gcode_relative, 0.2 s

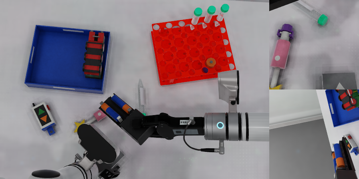R 292 19 197, 3 96 -27, -25 -25 -93, 31. L 235 105 22, 24 -23 -94, -71 -70 -1, 63. Camera 172 31 932, 27 0 -96, 0 -100 0

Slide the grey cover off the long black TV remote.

T1 G91 G1 X0.0 Y0.0 Z0.0 A0.0 B0.0 C0.0 S0.0
T2 G91 G1 X-2.3 Y2.8 Z10.2 A0.0 B0.0 C0.0 S63.6
